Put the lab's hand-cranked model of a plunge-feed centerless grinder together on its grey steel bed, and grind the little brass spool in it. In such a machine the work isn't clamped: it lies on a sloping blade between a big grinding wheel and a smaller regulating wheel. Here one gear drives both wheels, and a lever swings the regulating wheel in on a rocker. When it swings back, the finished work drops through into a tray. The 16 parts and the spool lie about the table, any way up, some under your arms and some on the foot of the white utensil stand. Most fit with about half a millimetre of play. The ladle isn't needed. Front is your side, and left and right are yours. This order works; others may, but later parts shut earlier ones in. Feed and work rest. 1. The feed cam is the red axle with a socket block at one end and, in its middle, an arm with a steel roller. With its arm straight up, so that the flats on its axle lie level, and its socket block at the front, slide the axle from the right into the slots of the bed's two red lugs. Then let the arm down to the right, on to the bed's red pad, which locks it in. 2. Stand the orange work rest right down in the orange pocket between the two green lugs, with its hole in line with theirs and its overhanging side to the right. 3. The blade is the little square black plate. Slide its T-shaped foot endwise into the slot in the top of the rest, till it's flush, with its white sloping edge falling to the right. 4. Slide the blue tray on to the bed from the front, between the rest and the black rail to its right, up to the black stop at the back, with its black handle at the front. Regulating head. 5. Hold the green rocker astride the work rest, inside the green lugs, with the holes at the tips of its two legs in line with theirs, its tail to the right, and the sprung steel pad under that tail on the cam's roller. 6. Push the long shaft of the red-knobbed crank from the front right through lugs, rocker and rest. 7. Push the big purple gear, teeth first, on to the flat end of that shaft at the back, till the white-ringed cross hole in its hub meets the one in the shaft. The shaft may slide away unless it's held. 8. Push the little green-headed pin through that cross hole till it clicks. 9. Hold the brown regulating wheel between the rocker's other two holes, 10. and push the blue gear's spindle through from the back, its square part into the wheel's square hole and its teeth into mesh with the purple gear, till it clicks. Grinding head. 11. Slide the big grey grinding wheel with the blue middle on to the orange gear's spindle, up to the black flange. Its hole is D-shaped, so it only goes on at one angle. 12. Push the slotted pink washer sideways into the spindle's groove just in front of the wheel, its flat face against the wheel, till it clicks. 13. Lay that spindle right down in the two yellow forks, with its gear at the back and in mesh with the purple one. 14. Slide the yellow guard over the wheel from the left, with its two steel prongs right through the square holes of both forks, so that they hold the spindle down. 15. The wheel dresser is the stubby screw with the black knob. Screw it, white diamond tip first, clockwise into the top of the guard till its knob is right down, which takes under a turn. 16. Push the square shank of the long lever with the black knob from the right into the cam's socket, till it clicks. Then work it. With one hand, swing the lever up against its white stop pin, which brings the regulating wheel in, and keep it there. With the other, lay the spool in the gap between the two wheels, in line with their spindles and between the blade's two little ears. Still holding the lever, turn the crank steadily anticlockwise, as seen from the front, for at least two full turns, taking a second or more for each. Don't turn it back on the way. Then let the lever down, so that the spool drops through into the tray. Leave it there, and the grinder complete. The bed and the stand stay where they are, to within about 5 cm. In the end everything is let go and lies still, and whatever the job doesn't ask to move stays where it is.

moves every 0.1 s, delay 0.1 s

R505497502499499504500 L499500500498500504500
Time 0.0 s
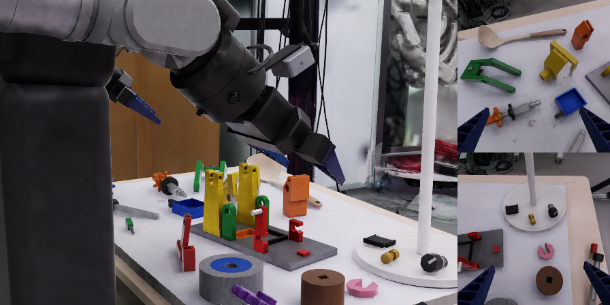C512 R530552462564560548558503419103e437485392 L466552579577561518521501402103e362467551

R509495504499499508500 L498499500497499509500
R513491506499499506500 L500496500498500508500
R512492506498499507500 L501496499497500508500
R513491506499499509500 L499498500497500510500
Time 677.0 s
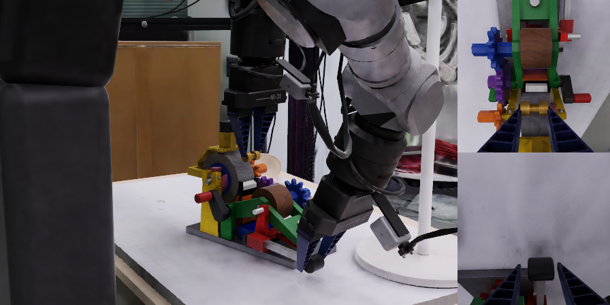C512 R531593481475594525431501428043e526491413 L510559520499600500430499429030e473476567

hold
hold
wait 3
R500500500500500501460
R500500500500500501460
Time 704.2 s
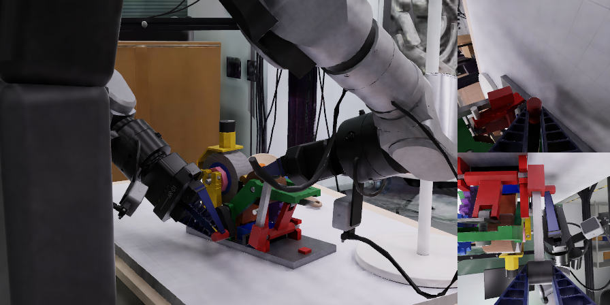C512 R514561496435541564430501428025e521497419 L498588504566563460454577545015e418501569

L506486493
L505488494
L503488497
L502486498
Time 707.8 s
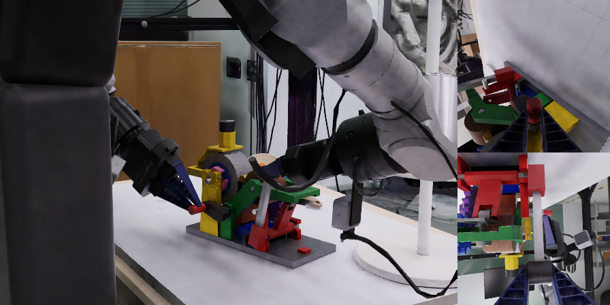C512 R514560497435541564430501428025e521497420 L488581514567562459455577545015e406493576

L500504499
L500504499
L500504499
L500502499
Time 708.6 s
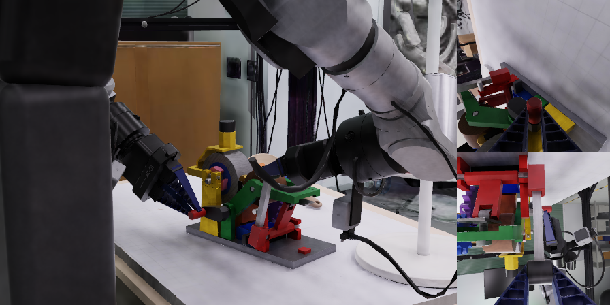C512 R514560497435541564430501428025e521497420 L488583514567562459455577545015e405494574

L501505499
L502508498
L502509497
L504510495
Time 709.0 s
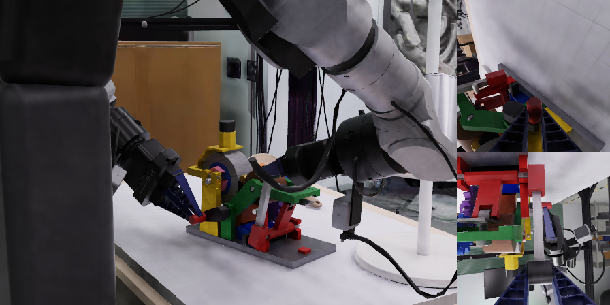C512 R514560497435541564430501428025e521497420 L489585513567562459455577545015e405496573

L506511494
L504508496
L505506495
L507506492
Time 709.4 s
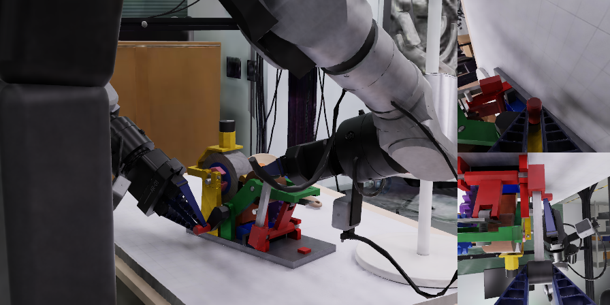C512 R514560497435541564430501428025e521497420 L491589511567562459455577544015e406499569

L506505494
L506503493
L508502491
L507501493
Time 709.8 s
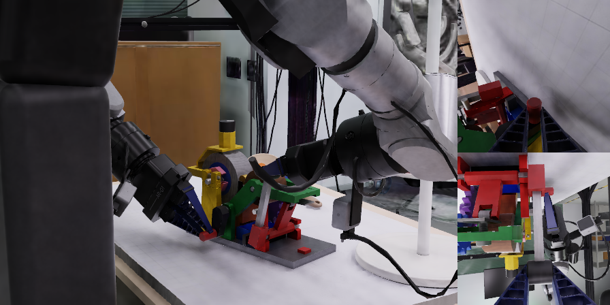C512 R514560497435541564430501428025e521497420 L494590508567562459455577544015e409501568

L507499494
L508498492
L507498493
L506495494
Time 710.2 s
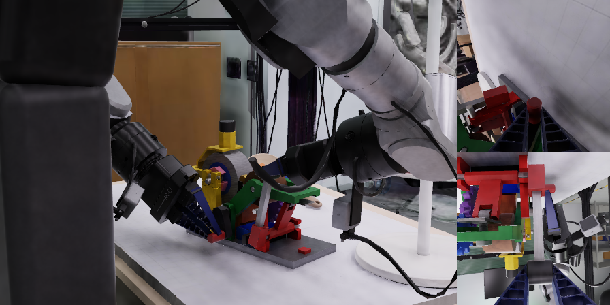C512 R514560497435541564430501428025e521497420 L497590506567562459455577544015e413502568

L507493492
L506493493
L505490493
L506488493
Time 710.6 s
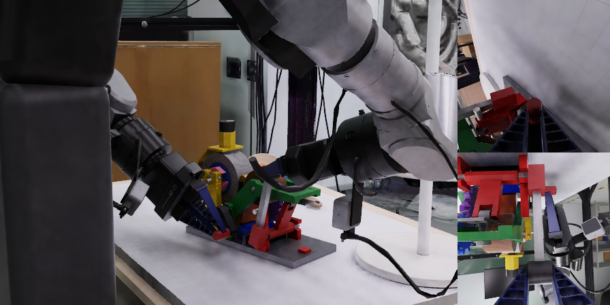C512 R514560497435541564430501428025e521497420 L499588504567563460454577545015e417502569

L505489494
L503488497
L503485497
L502488498
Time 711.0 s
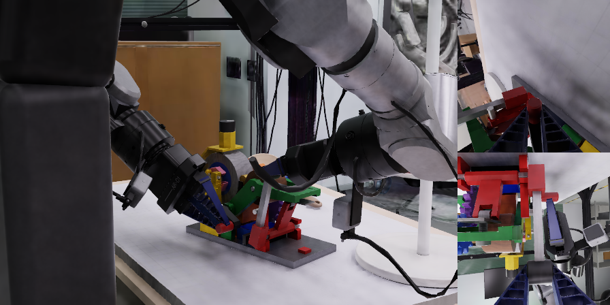C512 R514560497435541564430501428025e521497420 L500584502567563459454577544015e420500571

L500488500
L499485501
L499488501
L497490503
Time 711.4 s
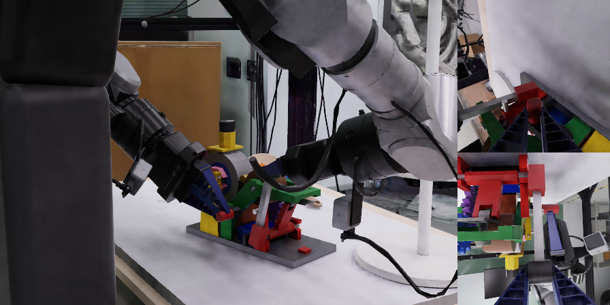C512 R514560497435541564430501428025e521497420 L500579502567563459455577544015e421498574

L495488505
L496491504
L495493505
L492492508
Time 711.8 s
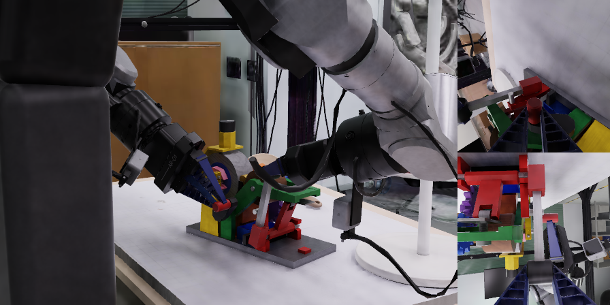C512 R514560497435541564430501428025e521497420 L499576504567562459455577544015e419496576

L494493507e489494505
L493496507
L491497509
L492498508
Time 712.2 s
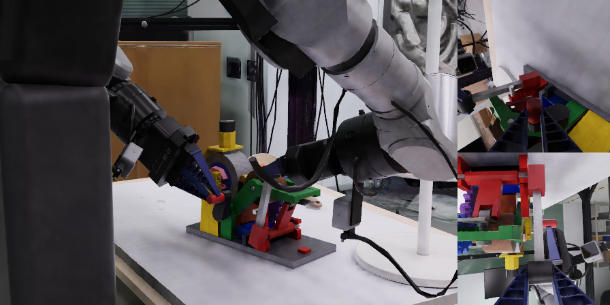C512 R514560497435541564430501428025e521497420 L496574506567562459455577544015e416493578

L492500508
L490502510
L492502508
L492505508
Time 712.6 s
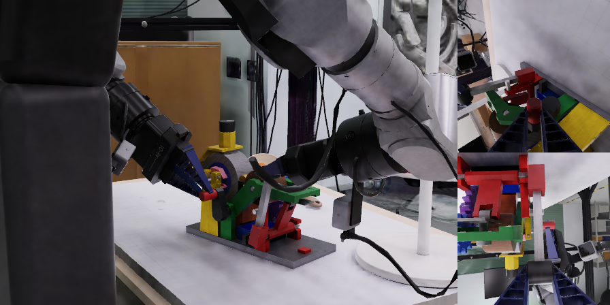C512 R514560497435541564430501428025e521497420 L493573509567562459455578544015e412492579

L491508509
L491508509
L491511509
L491514509
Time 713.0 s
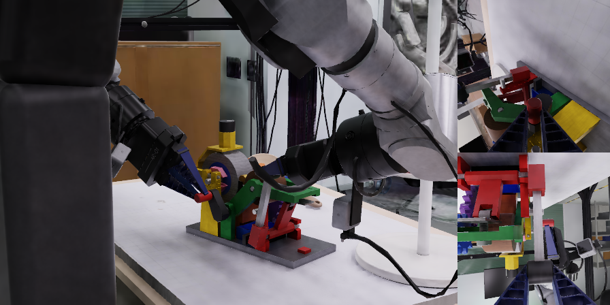C512 R514560497435541564430501428025e521497420 L491575511567561458456578544015e408491578

L492513508
L494514506
L497512503
L498511502
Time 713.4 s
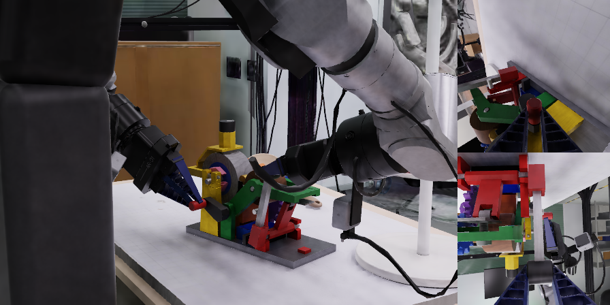C512 R514560497435541564430501428025e521497420 L488580514567562459455577545015e405493576

L499510500
L500510499e492508489
L501509499
L501506499
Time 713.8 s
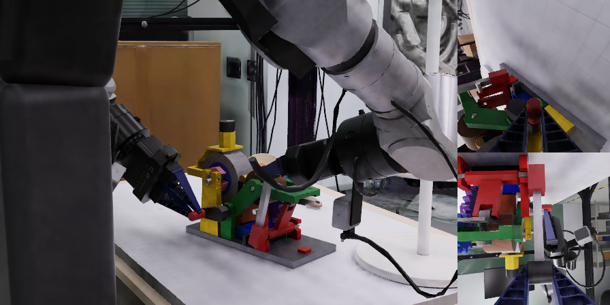C512 R514560497435541564430501428025e521497420 L489584514567562459455577545015e403495572

L501506498
L502506498
L502505498
L502504498
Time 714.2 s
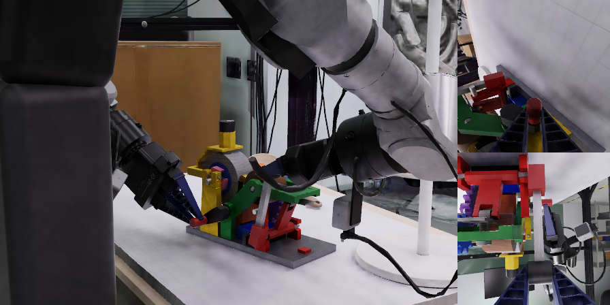C512 R514560497435541564430501428025e521497420 L489586513567562459455577545015e402497570

L502504498
L501504498
L501503498
L502503497
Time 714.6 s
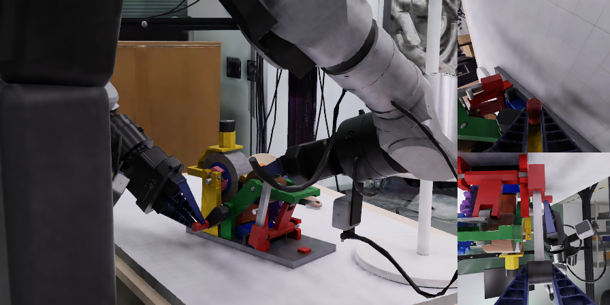C512 R514560497435541564430501428025e521497420 L490588512567562459455577545015e402499568

L502503497
L502503497
L502503497
L502502498
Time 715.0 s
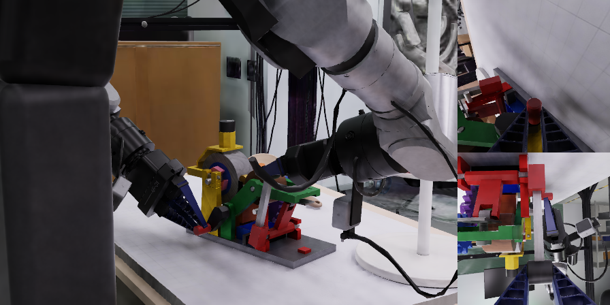C512 R514560497435541564430501428025e521497420 L491589511567562459455577544015e403500567

L502502498
L503502497
L503502496
L502501498
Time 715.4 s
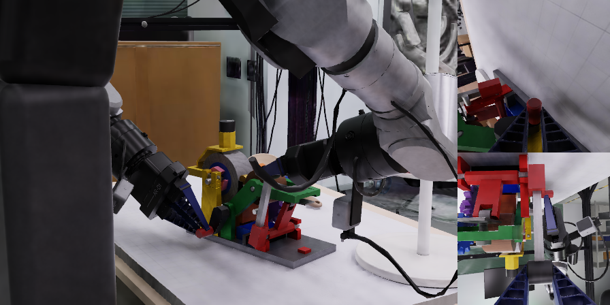C512 R514560497435541564430501428025e521497420 L492590510567562459455577544015e404501566

hold
hold
hold
R502501498499500499490
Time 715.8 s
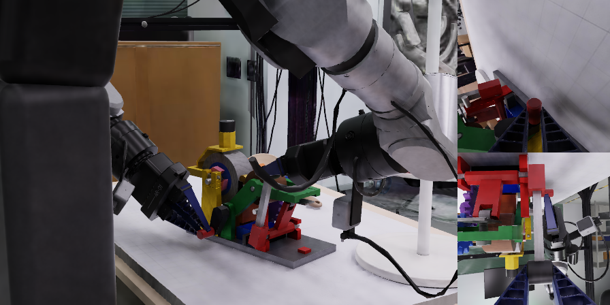C512 R514560497435541564430501428025e521497419 L492590510567562459455577544015e405501566

R504502496498500498490
R506504493496500496490
R509508491495501495490
R511512488494500494490
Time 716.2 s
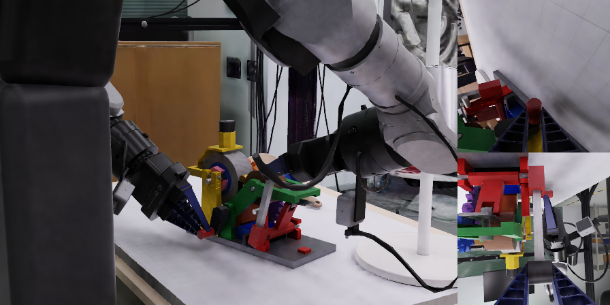C512 R515560496436544563431501428025e522496418 L492590510567562459455577544015e405501566

R513515486492500493490
R516518483490500490490
R517521482489500489490
R518527481488500488490
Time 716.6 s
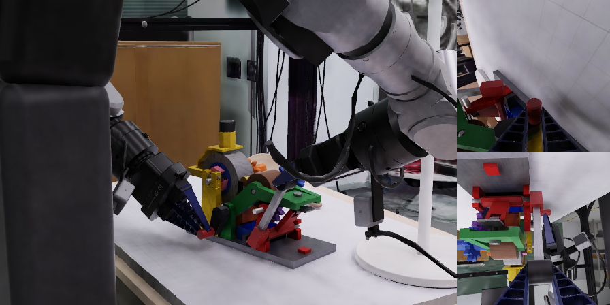C512 R522565490442558557431501428025e524493414 L492590510567562459455577544015e405501566

R517530482488500488490
R515532484488500488490
R514533486488500487490
R511532489489500488490
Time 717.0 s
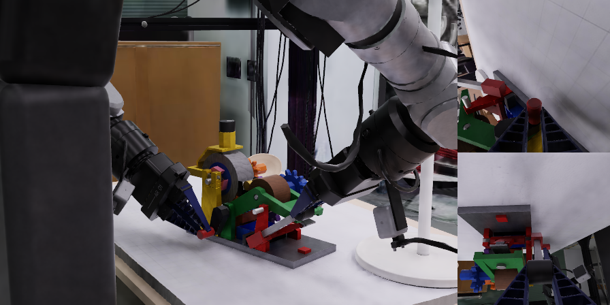C512 R527575485451573548431500428025e525491412 L492590510567562459455577545015e405501566

R508527492491500490490
R505519496494500494490
R503516497495500495490
R503516498495500494490
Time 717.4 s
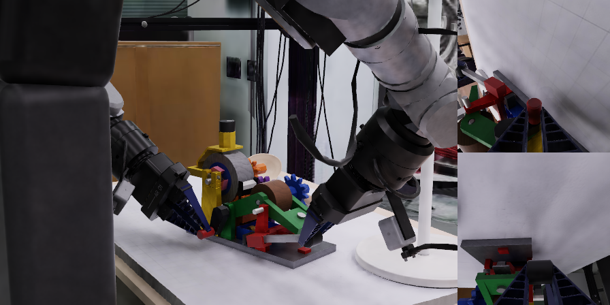C512 R530584482460583539430500428025e525491412 L492590510567562459455577545015e405501566

R502515498496499494490
R501510499497499496490
R501509499497500497490
R501509500497500497490
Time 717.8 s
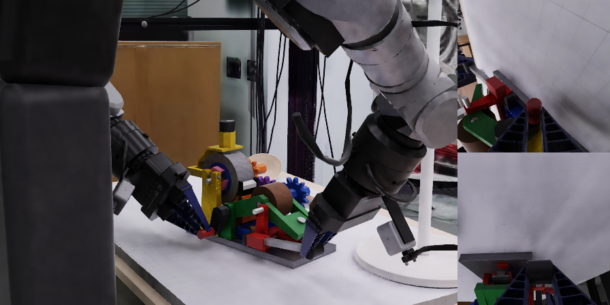C512 R530589481465587535430500428025e525491413 L492590510567562459455577545015e405501566

R500509500498500497490
R500508500498499497490
R500506500
R500505500
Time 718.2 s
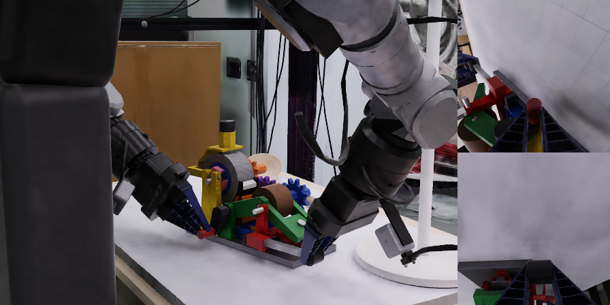C512 R530590481467589533430500428025e525492413 L492590510567562459455577545016e405501566

R500507500499500498490
R500507500498500497490
R500505500
R500503500e496504501
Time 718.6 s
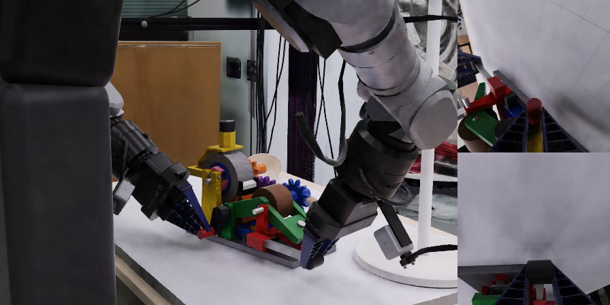C512 R530592481469590531430500428025e525492414 L492590510567562459455577545016e405501566

R500502500e496504501
R500503500
R500503500
R500503500
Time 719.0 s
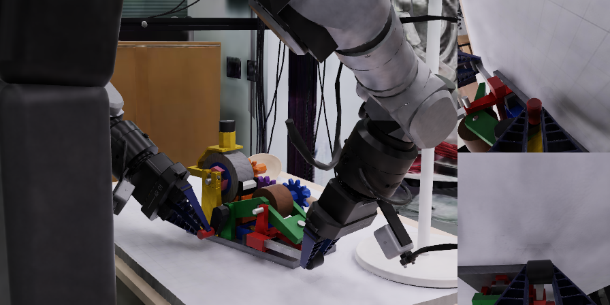C512 R530592481469590531430501428025e524493414 L492590510567562459455577545016e405501566

R500503500
R500503500
R500503500
R500502500
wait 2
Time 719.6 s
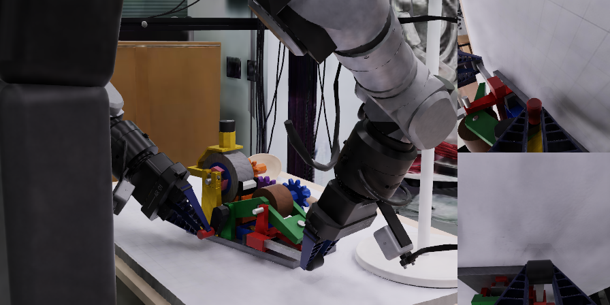C512 R531592481469590531431501428025e524493414 L492590510567562459455577545016e405501566

hold
R500500500500500500517 L500500500500500500514
R500500500500500500517 L500500500500500500513
R499500499500500501515 L499500500500500500511
R501501496
R502501497
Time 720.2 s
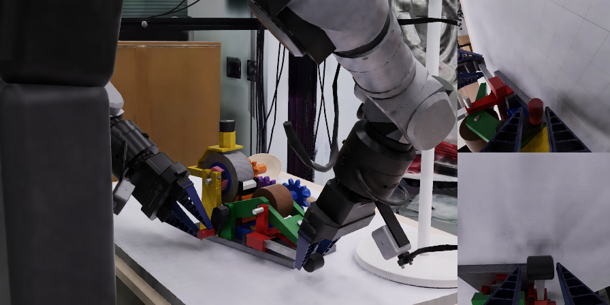C512 R530592482469590532430501428042e524493414 L492590510567562459455578545027e405501566

R501501497
R501501497
R503495495 L496497503
R505490493 L493493506
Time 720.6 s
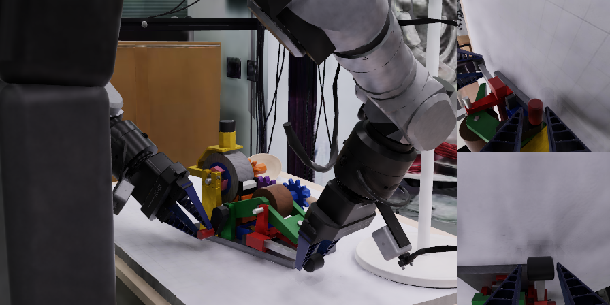C512 R530592482469589532430501428042e524493414 L492589510567562459455577545027e404500567

R506487492500501499500 L491491507499500501500
R505487492 L490491505
R505488491500501500500 L489492504
R505488492 L490492504
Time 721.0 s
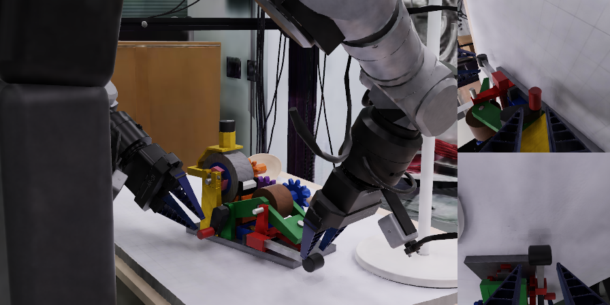C512 R532587481469589533430502429042e525490410 L488586512566562458455577544027e402497570

R501488495500503500500 L495490505499499502500
R497488498501504500500 L498487503499499503500
R495488498501504500500 L499485501
R495488498501504500500 L498485500499501502500
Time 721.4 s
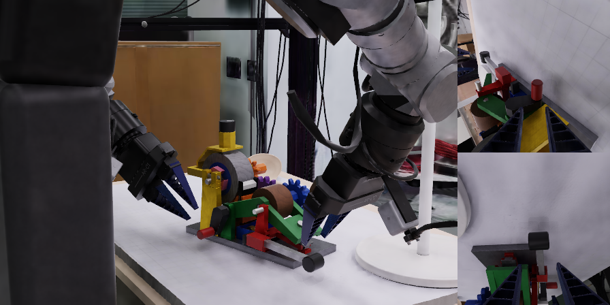C512 R532581481471588536426503433042e525487405 L486581514565564458452577543027e404492576

R495487498501503500500 L498486502499500503500
R495488498501503500500 L500485502499500502500
R496488499501504500500 L499486501
R496489498501504500500 L499488502499500502500
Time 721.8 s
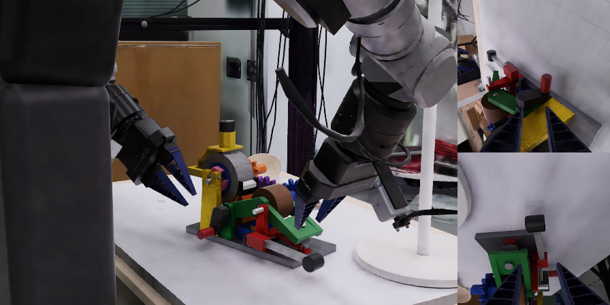C512 R529575481472587540422504438042e524485400 L485575515563565457449576541027e407486582

R495490499501503500500 L499487502
R492491500501503500500 L501486501499500502500
R491491501501504500500 L500486501499500503500
R491492500501504501500 L501485502499500502500
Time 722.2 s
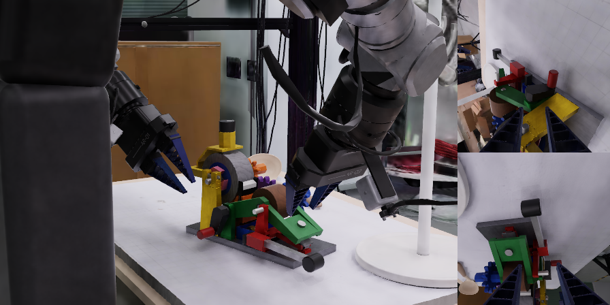C512 R527571483474586543419505442042e522483396 L485571516561567457447575540027e409482585

R491492501501503501500 L500485501499500502500e503488507
R491491501501503500500 L500486501499500502500
R491491501501504500500e491499490 L501485502499499502500
R492493500501503500500e491500491 L501487502
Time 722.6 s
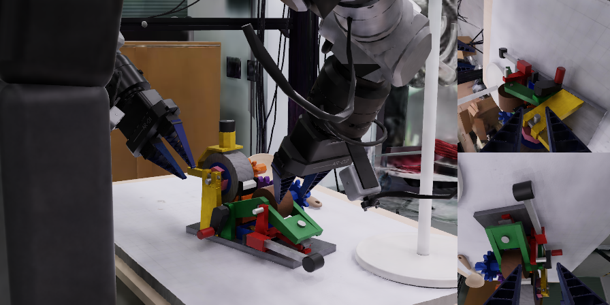C512 R523567485476585547415506447042e520482392 L485564516559568456444573538027e411477589

R490495502501503500500 L500487501500500502500
R489497503501503500500 L499487503499500503500
R487498502501503501500 L500486504
R487499502501504501500 L500487504499500502500
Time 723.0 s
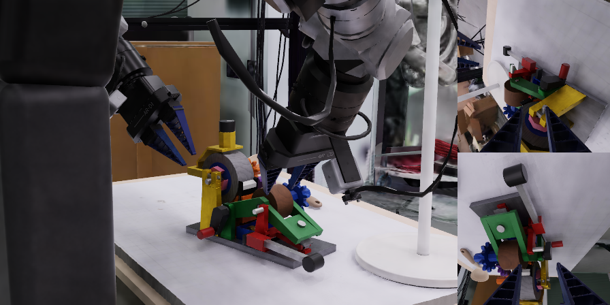C512 R518565487478583551413506452042e517483390 L485559518557569455441572537027e413471592

R487499502501504501500 L500487503499500503500
R486498502501503501500 L500486503
R486498503502503501500 L500486504500500502500
R487498503502503501500 L499488504499499503500
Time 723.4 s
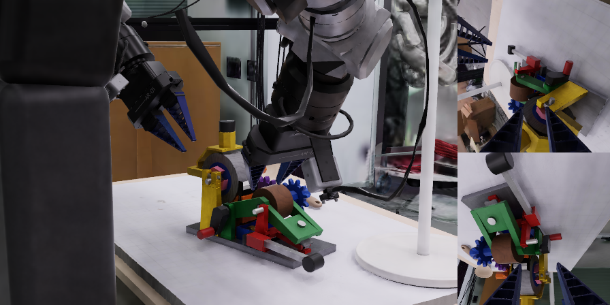C512 R513563489480581555410507457042e514484388 L484553519554571455438570536027e414465594

R487500503501503501500 L500491507
R486501504501503501500 L498495510499500502500
R485501504501503501500 L498496512499500503500
R485502503501504501500 L498496513500499503500
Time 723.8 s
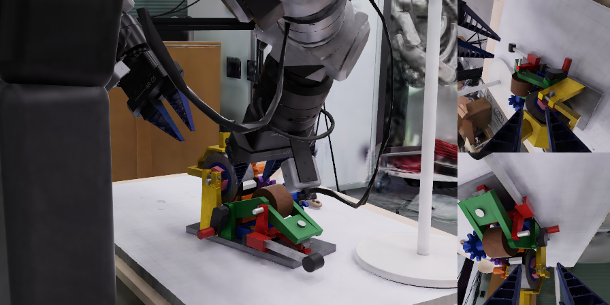C512 R508563491482580558408507462042e510486386 L484550522552571453436569534027e414459595

R485502504502504501500 L497496513500499502500
R485501504502503501500 L497496511499500502500
R485501504502503501500 L498496513499500503500
R487502503501503501500 L499497513
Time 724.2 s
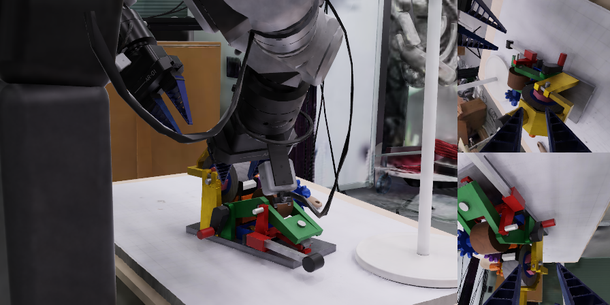C512 R502563494484577562406507467042e505489386 L482548527550573453433567533027e413454596

R486502503501503502500 L499500511500499502500
R486502503501503502500 L497503510
R486503503502503501500e479509499 L498503510
R486503504502504501500e477509499 L498504510500500502500
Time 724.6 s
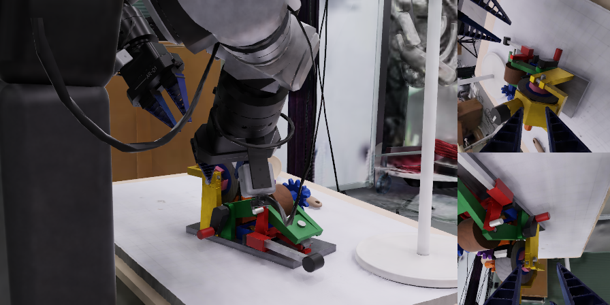C512 R497563496485575565404506471042e499492385 L482549531549573453432566532027e413450596

R487503504501504501500 L499504509
R488502503501503501500 L499503510500499501500
R488502502501502502500 L498503509500499502500
R489503502501502502500 L499503508
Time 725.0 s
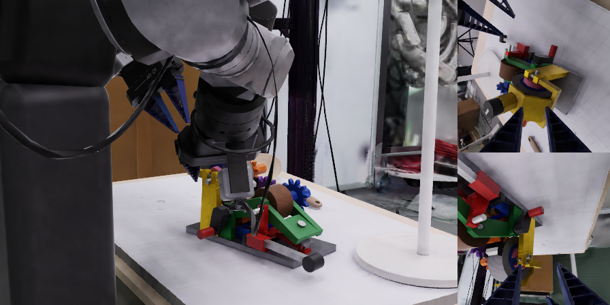C512 R492563498487573567403505476042e491494385 L481550534547574452430564531027e413448596

R491503502501502501500 L499502507
R493503499 L499502505
R494504499500501500500 L499502503
R493503500500502500500
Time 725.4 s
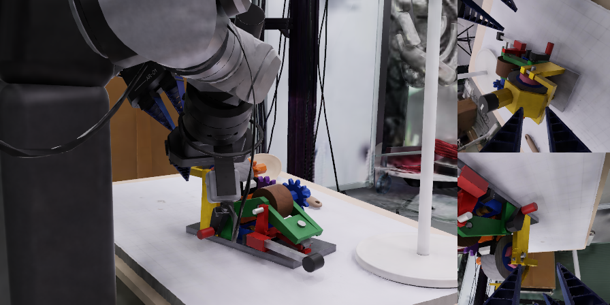C512 R490563500488572569402505479042e488495385 L480550535547575453430564531027e413448596

R492504500
R493503500500501501500
R494503500
R495504499500501501500
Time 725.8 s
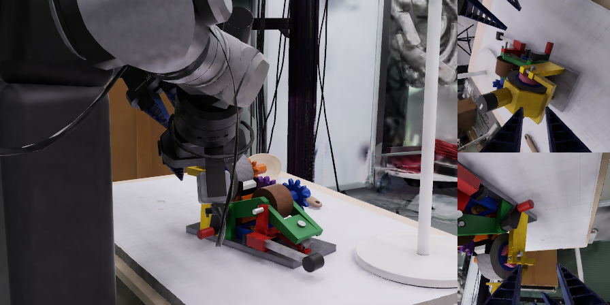C512 R487564501489571570402504481042e484496386 L480550535547575453430564531027e413448596

R495504499
R494505499500501501500
R494504499
R495504498
